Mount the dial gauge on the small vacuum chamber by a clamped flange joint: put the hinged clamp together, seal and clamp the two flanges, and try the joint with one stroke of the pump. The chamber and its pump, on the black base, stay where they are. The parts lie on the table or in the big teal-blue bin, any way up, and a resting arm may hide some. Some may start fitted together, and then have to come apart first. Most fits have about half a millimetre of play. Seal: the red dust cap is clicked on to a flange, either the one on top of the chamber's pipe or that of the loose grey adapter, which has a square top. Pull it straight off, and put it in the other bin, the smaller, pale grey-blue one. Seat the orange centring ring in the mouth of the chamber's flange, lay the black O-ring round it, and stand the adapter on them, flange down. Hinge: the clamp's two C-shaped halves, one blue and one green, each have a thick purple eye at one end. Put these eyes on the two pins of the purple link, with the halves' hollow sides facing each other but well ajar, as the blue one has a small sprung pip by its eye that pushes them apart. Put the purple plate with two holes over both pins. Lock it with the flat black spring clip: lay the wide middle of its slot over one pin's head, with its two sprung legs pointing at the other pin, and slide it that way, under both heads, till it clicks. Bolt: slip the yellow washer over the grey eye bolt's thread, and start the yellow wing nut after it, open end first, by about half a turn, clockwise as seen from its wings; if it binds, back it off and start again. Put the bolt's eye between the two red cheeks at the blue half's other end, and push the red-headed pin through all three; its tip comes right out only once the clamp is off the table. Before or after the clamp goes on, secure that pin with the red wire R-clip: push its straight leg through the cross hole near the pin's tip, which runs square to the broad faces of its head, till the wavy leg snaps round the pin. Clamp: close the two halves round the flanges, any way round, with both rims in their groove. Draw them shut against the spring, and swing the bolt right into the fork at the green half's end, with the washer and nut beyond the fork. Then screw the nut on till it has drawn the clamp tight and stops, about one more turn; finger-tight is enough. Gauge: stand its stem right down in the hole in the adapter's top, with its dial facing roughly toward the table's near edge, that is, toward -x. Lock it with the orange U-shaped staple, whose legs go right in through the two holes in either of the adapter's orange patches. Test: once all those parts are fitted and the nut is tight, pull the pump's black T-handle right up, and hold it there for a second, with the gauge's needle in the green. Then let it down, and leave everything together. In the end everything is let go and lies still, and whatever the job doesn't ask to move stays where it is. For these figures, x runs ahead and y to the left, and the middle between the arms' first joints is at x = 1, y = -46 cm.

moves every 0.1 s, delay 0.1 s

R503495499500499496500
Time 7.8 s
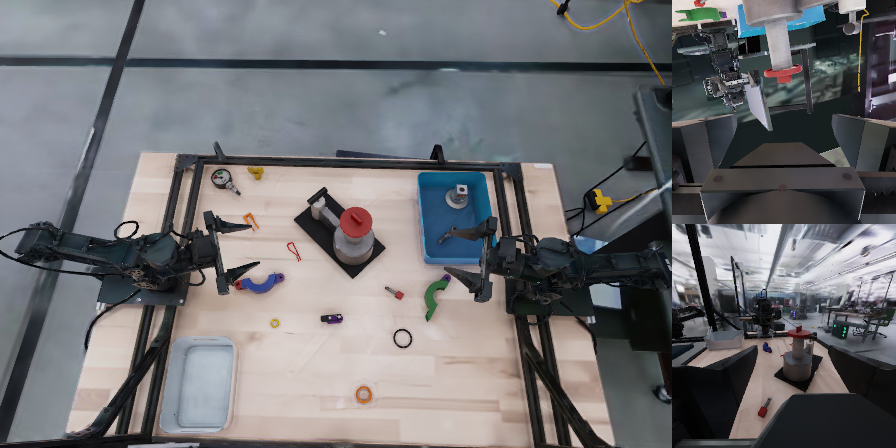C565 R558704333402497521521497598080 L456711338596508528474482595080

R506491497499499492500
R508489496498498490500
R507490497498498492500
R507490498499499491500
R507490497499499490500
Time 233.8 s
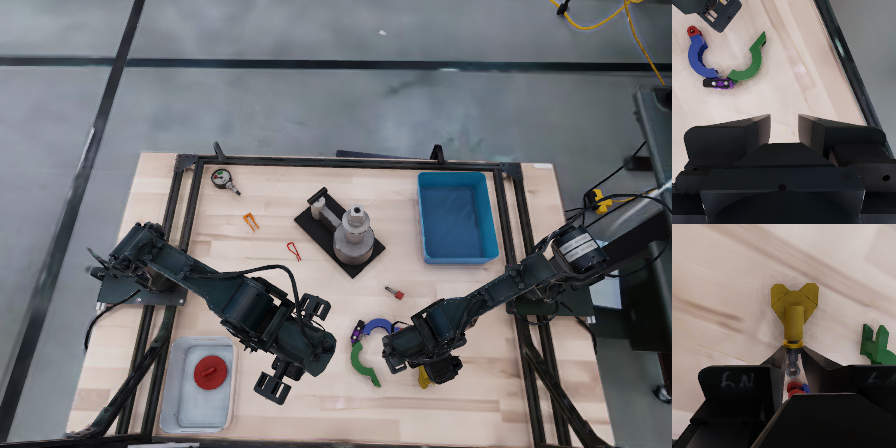C565 R548752283498599484408492461016 L490698274531594484456499410022

R500502504502498499490
R500502503502497499490
R499502504502497499490
R500503504502496499490
R499503505502497499490
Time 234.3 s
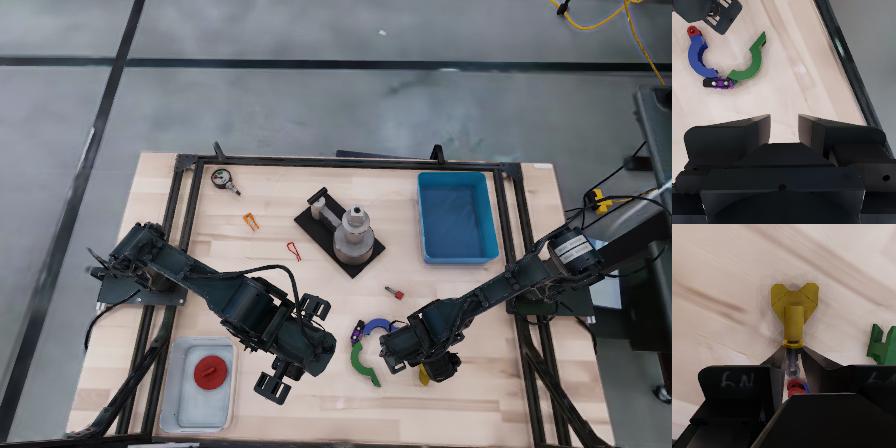C565 R548753285501599487410495456016 L490698274531594484456499410022

R500503505503497498490
R500502504503497498490
R500503504502496499490
R500503505502496499490
R499502503502497499490
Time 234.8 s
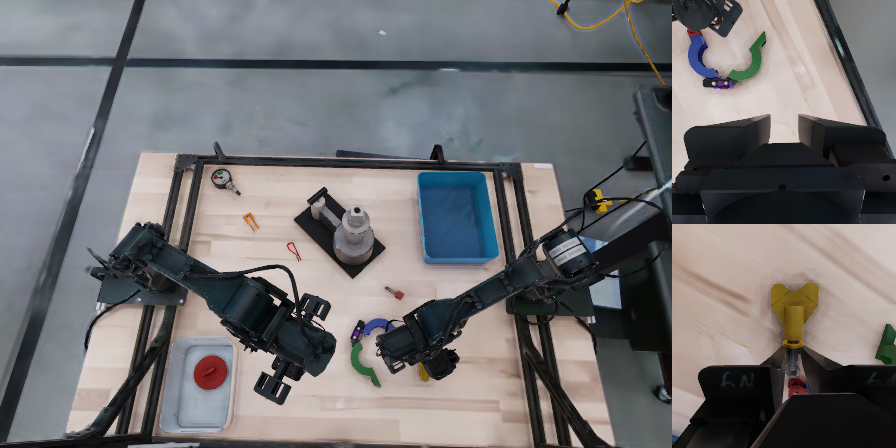C565 R548754287504600491413499450016 L490698274531594484456499410022

R500502502
hold
hold
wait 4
R501500503
R501500507500498500490
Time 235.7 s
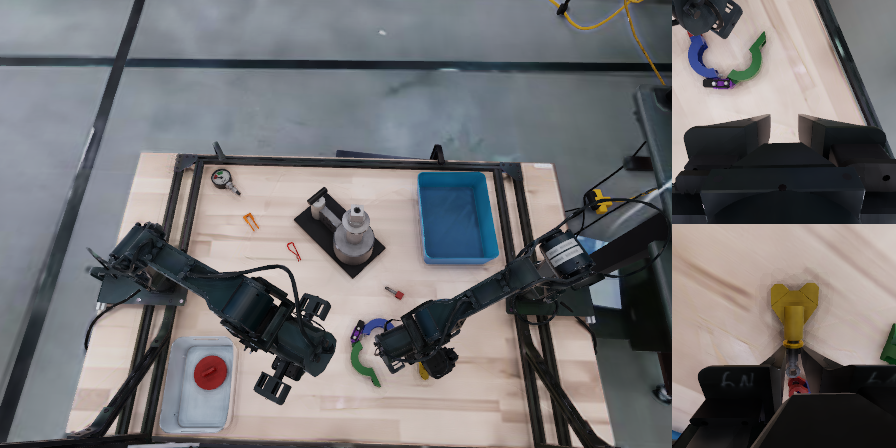C565 R548755288505600493414500449016 L490698274531594484456499410022

R501500508
R501500508500497500490
R501500507
R501500506500498500490
R501500505
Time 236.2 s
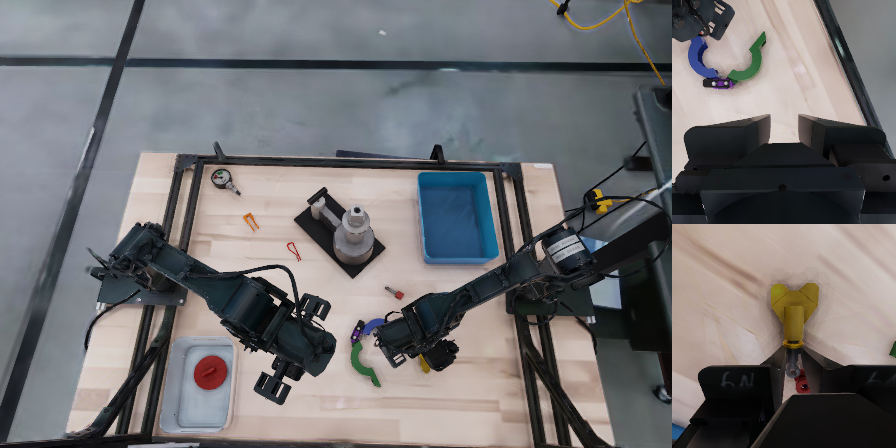C565 R549755292505600493416501446016 L490698274531594484456499410022

R501500505500499501490
R501500504
R499500502
R497500500
R496500499
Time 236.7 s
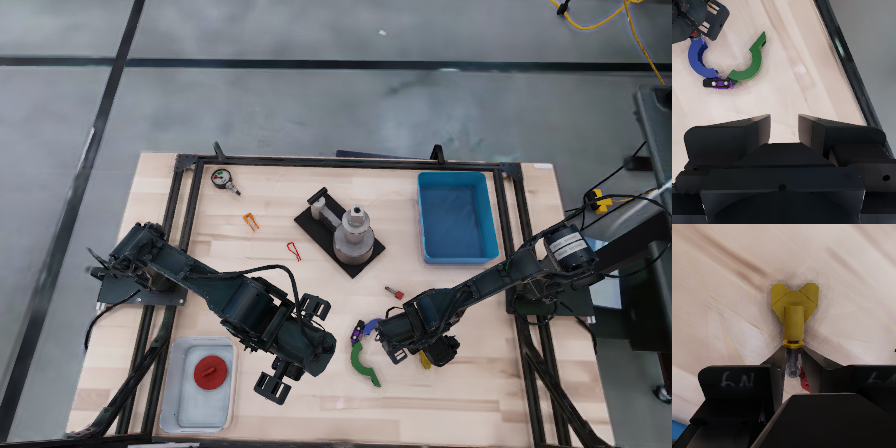C565 R549755294505600493417500445016 L490698274531594484456499410022

R497501500
R498501500
R498501500
R499501500
R498501500
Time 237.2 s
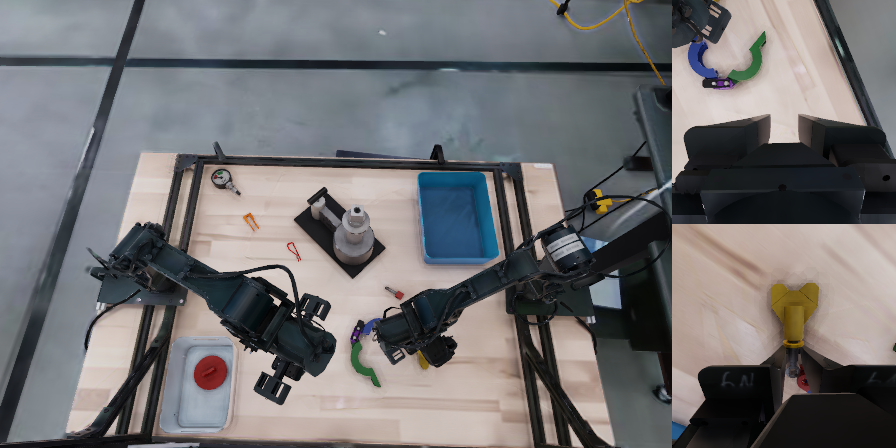C565 R548755294505600493417500445016 L490698274531594484456499410022

R498500500
R498499500
R497499500
R498499500
R497499500
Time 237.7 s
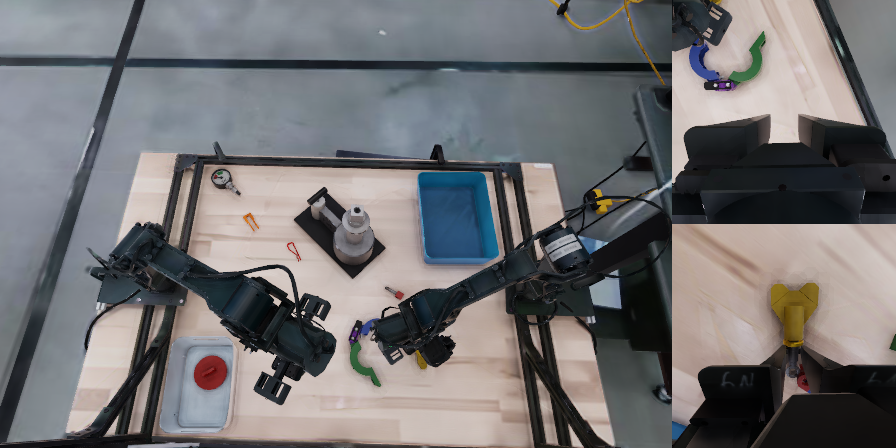C565 R547755294505600493417500445016 L490698274531594484456499410022

R497500500
hold
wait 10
R499500500
R497500500
R496500499
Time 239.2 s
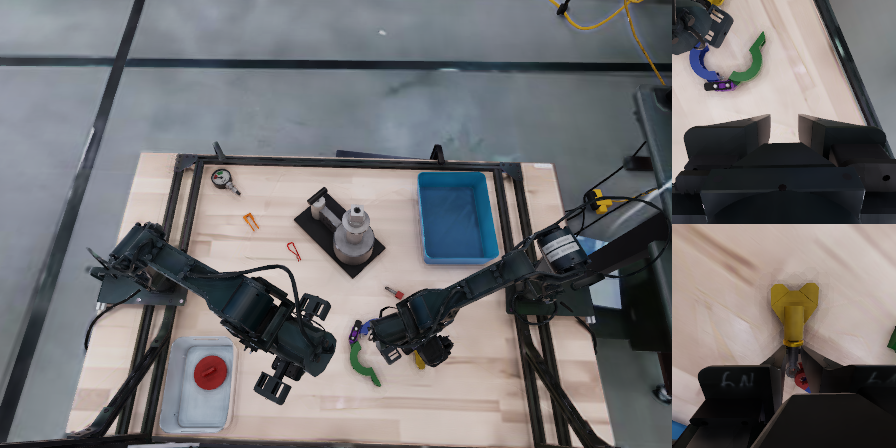C565 R546755294505600493417500445016 L490698274531594484456499410022

R496500499
R496500499
R496500499
R496500499
R495499499
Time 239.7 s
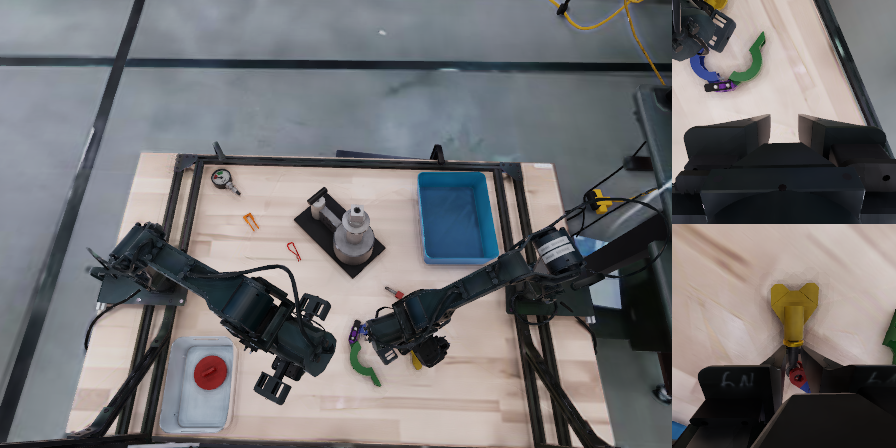C565 R543755293505600493417500445016 L490698274531594484456499410022

R497500499
R498500499
hold
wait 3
R498500499
R496500499
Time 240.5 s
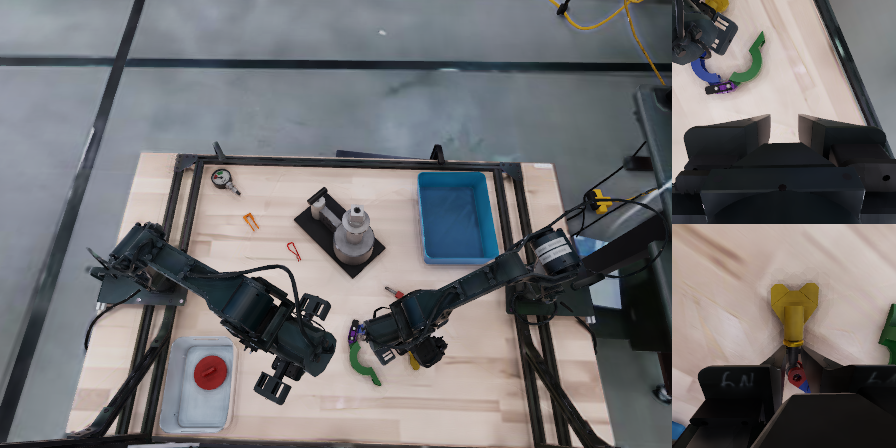C565 R542755293505600493417500445016 L490698274531594484456499410022

R495500499
R497500500
hold
hold
hold
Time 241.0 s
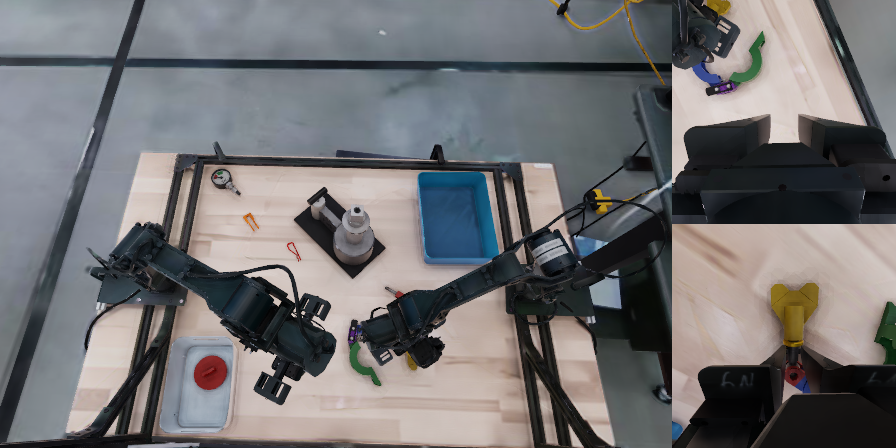C565 R541755293505600493417500445016 L490698274531594484456499410022

hold
R500500500500499500514
R500500500500499500510
R500500500500500500507
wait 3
R501494500
R500488500
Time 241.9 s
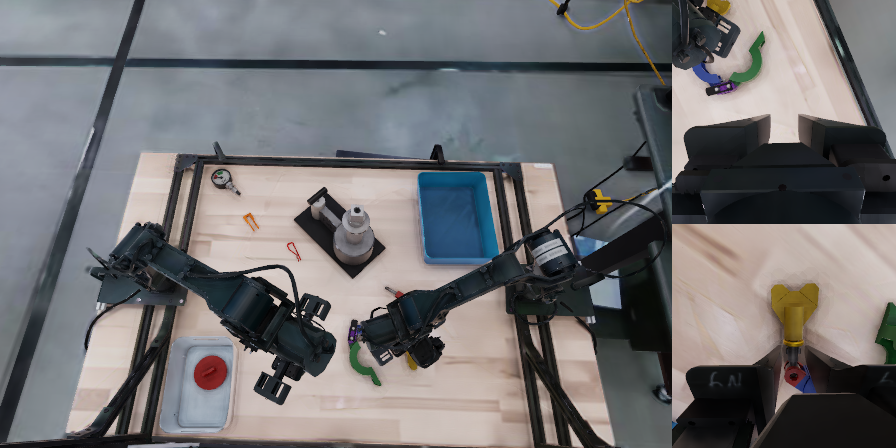C565 R541755293505600493417500444025 L490698274531594484456499410022

R499485500
R500484500
R501485500
R500490500
R500494505502497503500
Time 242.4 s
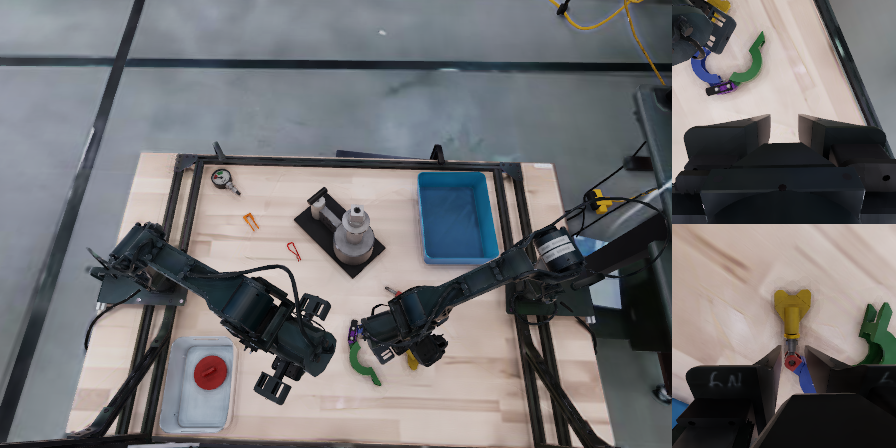C565 R541748293505600493417500444025 L490698274531594484456499410022

R500493511505495505500
R500493514506494506500
R500495510504496505500
R500499510505496505500
R500502513506495506500
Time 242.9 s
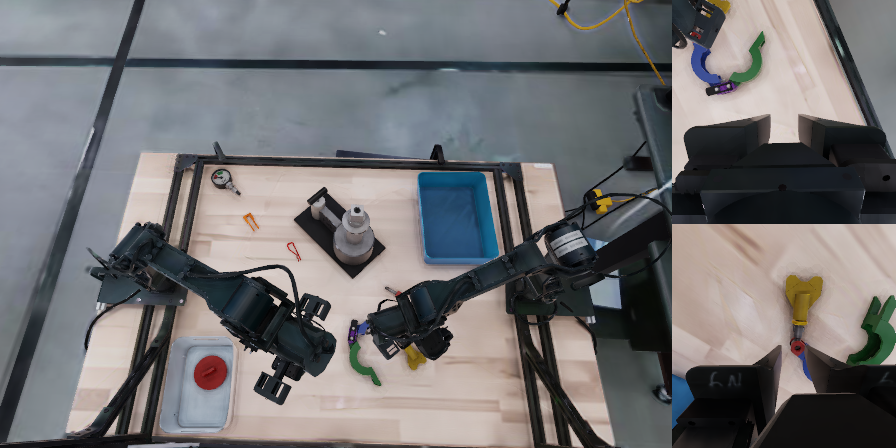C565 R541745298497600500422498438025 L490698274531594484456499410022

R499502516507494507500
R499501510504496505500
R500501510505496505500
R500502513506495506500
R500502516507493507500
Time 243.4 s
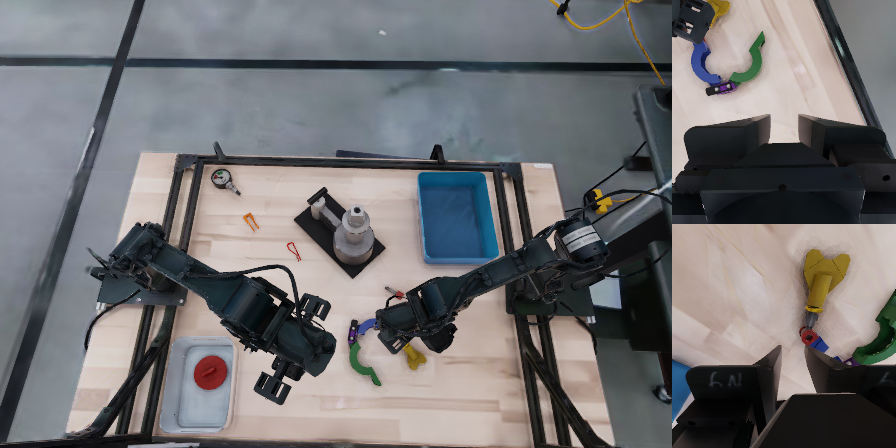C565 R541746304488599508427497432025 L490698274531594484456499410022

R500501510505495505500
R500501509505496504500
R500501511505496505500
R499501512505495506500
R500501511505495505500
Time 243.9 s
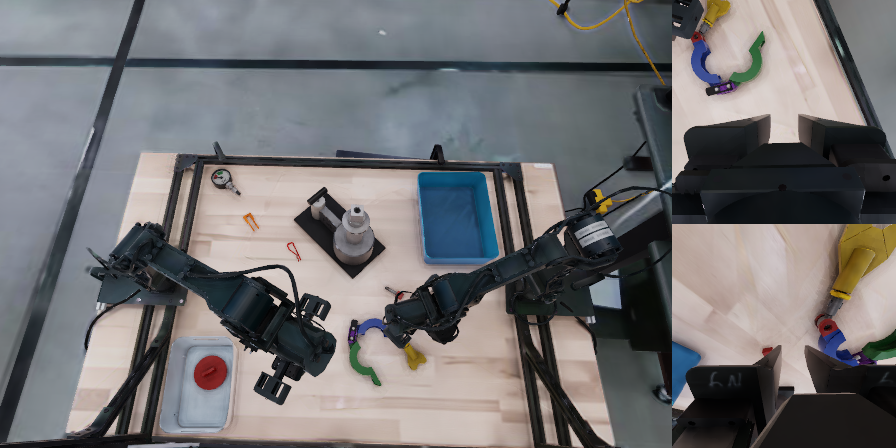C565 R541747310477596517435497424025 L490698274531594484456499410022

R500501510505496504500
R500501509504496504500
R500501508504496504500
R500501508504497504500
R500500507503497504500
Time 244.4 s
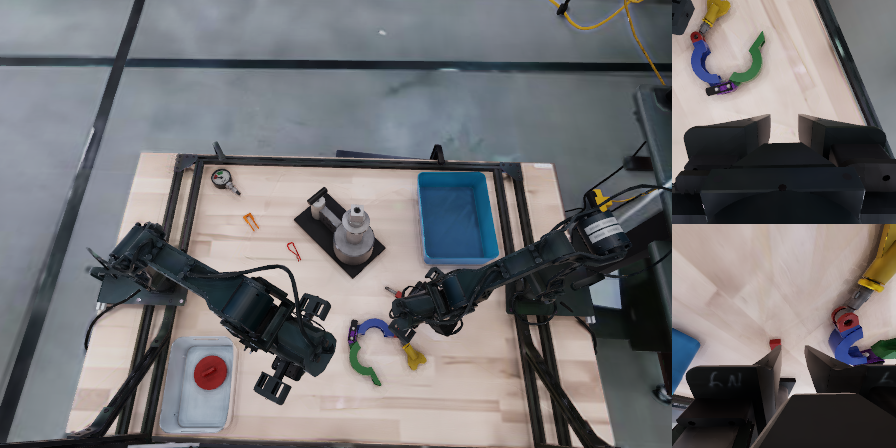C565 R541748315469593522440499420025 L490698274531594484456499410022

R500500506502498503500
R500500505502498502500
R499500504502498502500
R500500505502498502500
R500500505503498503500
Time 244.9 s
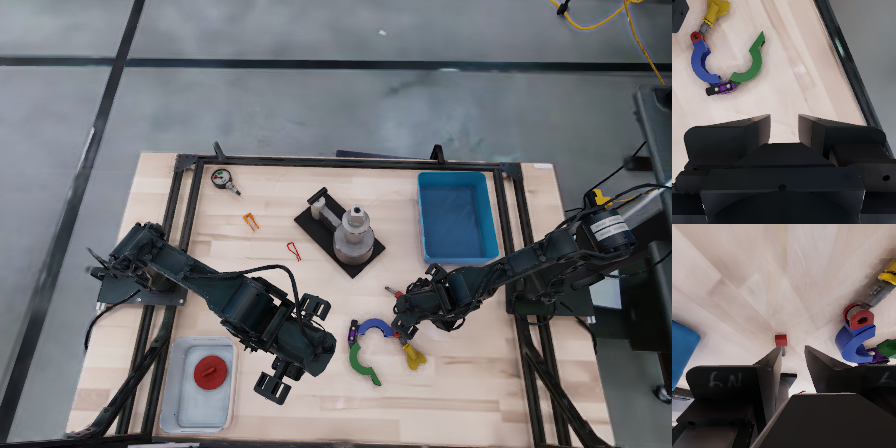C565 R541748317465591524443500418025 L490698274531594484456499410022

R500500505503498503500
R500501505502498502500
R500500504502498502500
R500500505502498502500
R500500504502498503500
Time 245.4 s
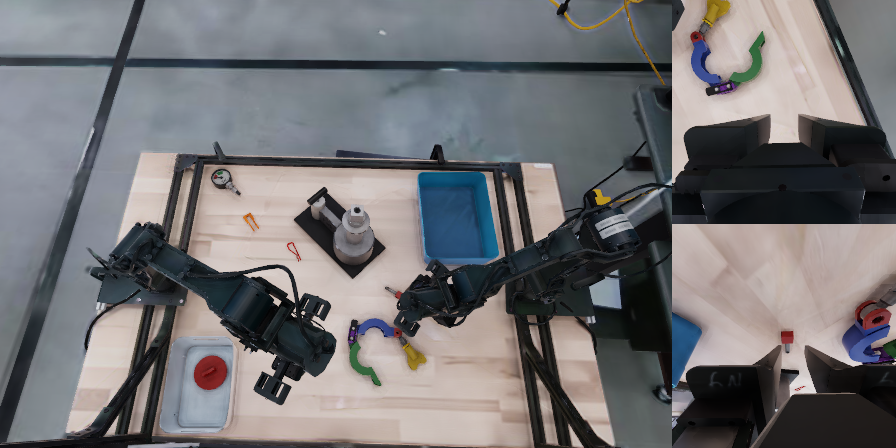C565 R541748320460588526446501416025 L490698274531594484456499410022

R500500505502498503500
R500500504502498502500
R499500502
hold
hold
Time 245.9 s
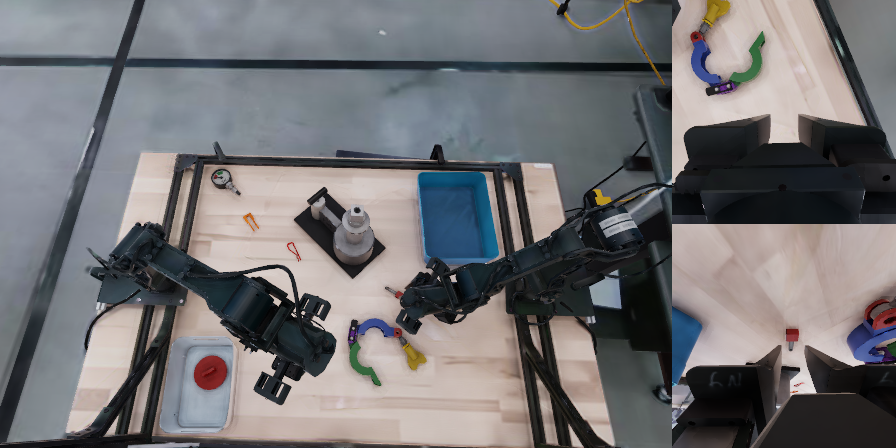C565 R541748321457586527448501414025 L490698274531594484456499410022

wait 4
R500503501500500500504
R499505501
R499507501
R499507501
R499506501
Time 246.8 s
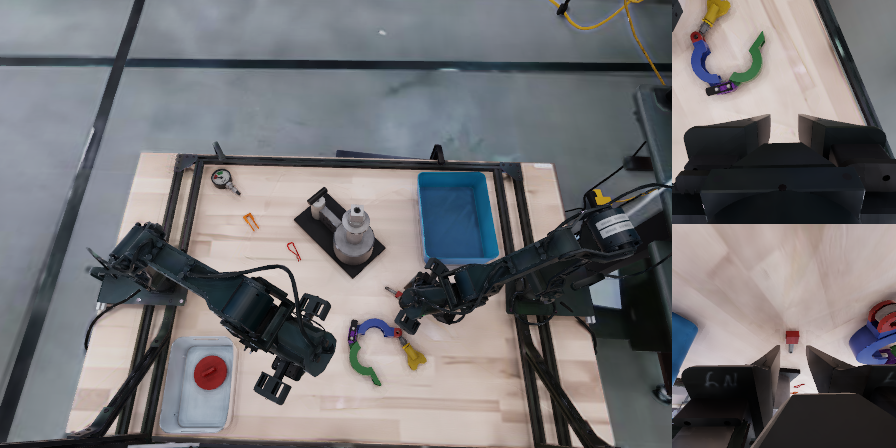C565 R540750322457586527448501415028 L490698274531594484456499410022

R499505501
R500505501
R500505500
R500505500
R499504500
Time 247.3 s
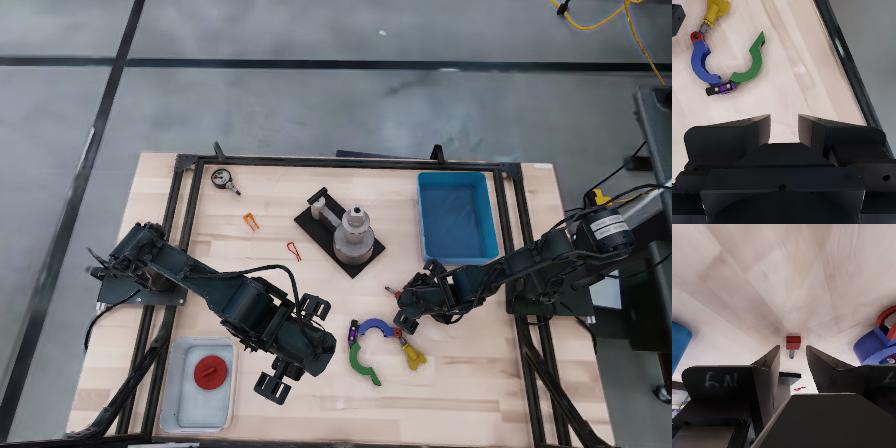C565 R540753322457586527448501415028 L490698274531594484456499410022

R499504500500499500500
R500505500
R499505500
R499505500
R499506501
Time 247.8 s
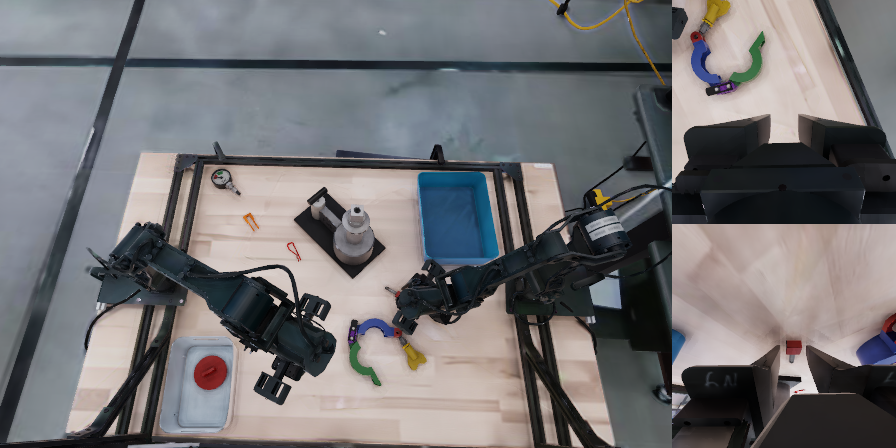C565 R539755322457586527449501414028 L490698274531594484456499410022

R499503501
hold
hold
hold
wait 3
R500501499500499500472
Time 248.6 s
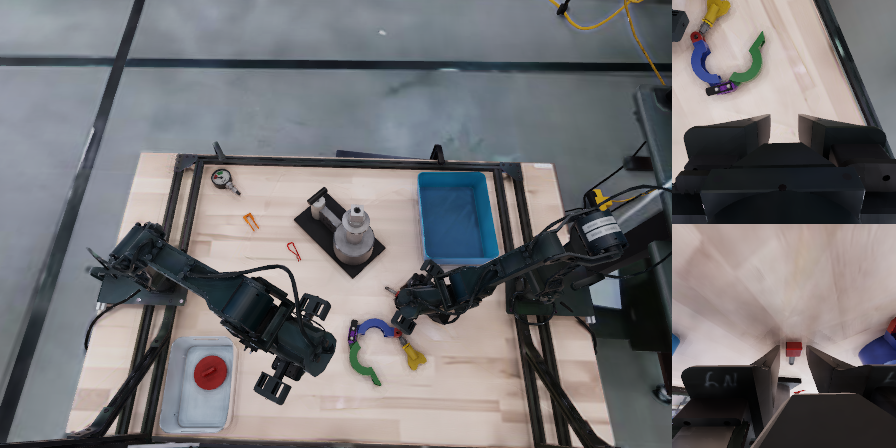C565 R539755322457586527449501414028 L490698274531594484456499410022

R501501499500499500472
R501501500500500500484
R501501501500500500485
R501501500500500500485
R501494500
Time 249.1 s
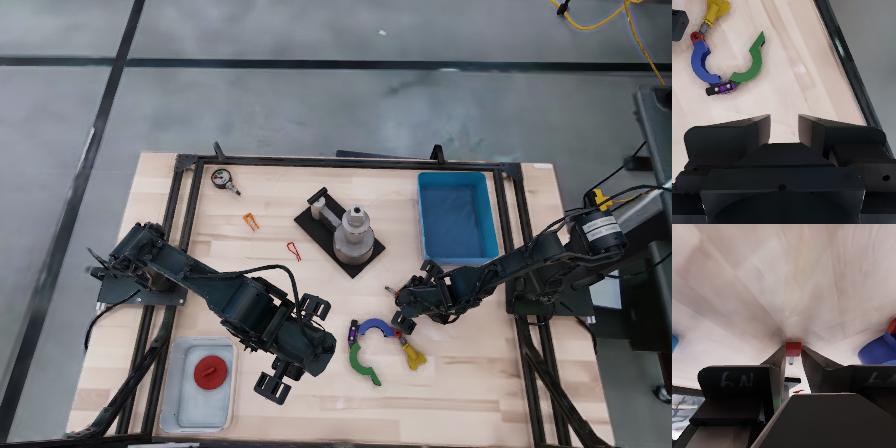C565 R539755322456586527449501414016 L490698274531594484456499410022

R501489500
R500485500
R499484500
R499483500
R499486500
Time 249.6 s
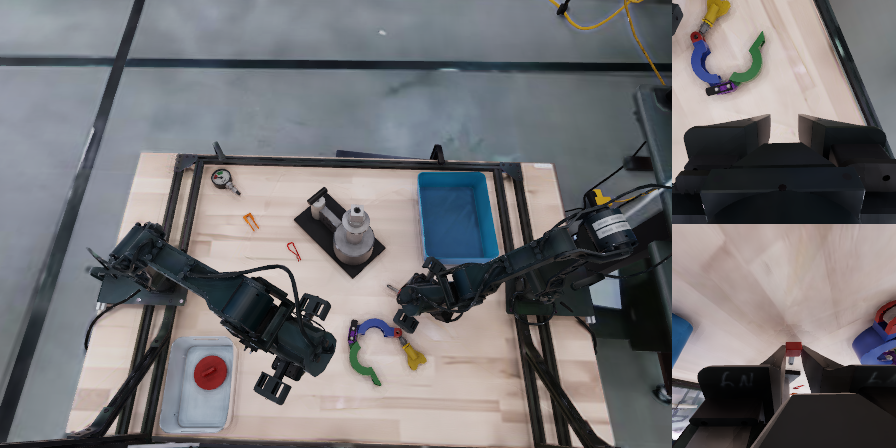C565 R539750322457586527450502414016 L490698274531594484456499410022

R499487498494503499490
R500486496489506499490
R500487495489507499490
R500490494487507499490
R500492495484509498490
